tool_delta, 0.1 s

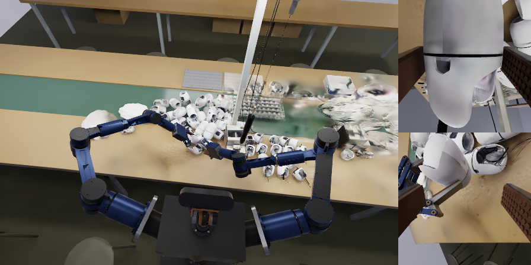R 47 1091 619, -49 68 54, 49 73 -47, 75. L -5 1137 694, 61 79 8, -12 0 99, 69. Camera 1285, 2 83 55, 100 -3 0

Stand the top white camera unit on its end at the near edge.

R499499502501500500500 L499496501501497517490
